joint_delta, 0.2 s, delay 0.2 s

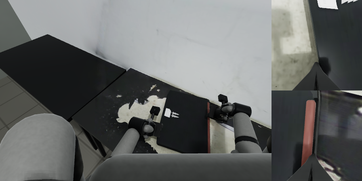R joints 4 15 22 -85 15 54 -16, 511 -381 18, 53 6 -84, -27 -93 -24, 0. L joints 17 9 -29 -106 7 55 -5, 415 -56 21, 35 -48 -80, -46 -83 30, 0. Torso joints 720. Base. Camera 64 60 708, 68 0 -73, 0 -100 -1

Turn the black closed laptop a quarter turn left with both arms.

R492516462508493495465500 L526506500472508513517500 B500500500
